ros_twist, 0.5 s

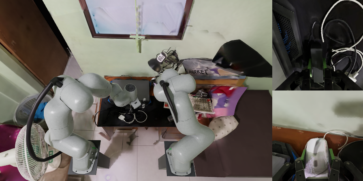R 649 -212 25, 60 15 -79, 19 -98 -4, 57. L 351 11 23, 0 0 -100, -100 10 0, 27. Camera -153 -41 1170, 51 1 -86, 2 -100 -1

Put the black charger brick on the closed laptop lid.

right_twist: {linear: {x: -0.095, y: 0.004, z: 0.075}, angular: {x: 0.00, y: 0.00, z: 0.00}}
right_gripper: {position: 0.017}
left_twist: {linear: {x: 0.055, y: 0.028, z: 0.110}, angular: {x: 0.00, y: 0.01, z: 0.00}}
left_gripper: {position: 0.000}
